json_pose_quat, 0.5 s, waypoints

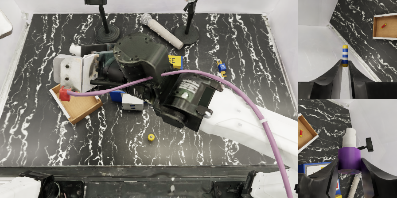R 278 123 341, 51 82 -24, 64 -18 74, 36. L 221 287 450, 79 -18 -59, -59 -46 -66, 8. Camera -2 1 717, 42 0 -91, 0 -100 0
{"right": {"position": [0.278, 0.123, 0.341], "rotation": [0.044, -0.463, -0.638, -0.613], "gripper": 0.036}, "left": {"position": [0.221, 0.287, 0.450], "rotation": [0.160, -0.742, 0.492, -0.425], "gripper": 0.008}}

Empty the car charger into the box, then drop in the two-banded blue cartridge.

{"right": {"position": [0.196, -0.016, 0.377], "rotation": [0.268, -0.370, -0.400, -0.795], "gripper": 0.000}, "left": {"position": [0.210, 0.164, 0.451], "rotation": [0.204, -0.465, 0.771, -0.384], "gripper": 0.000}}
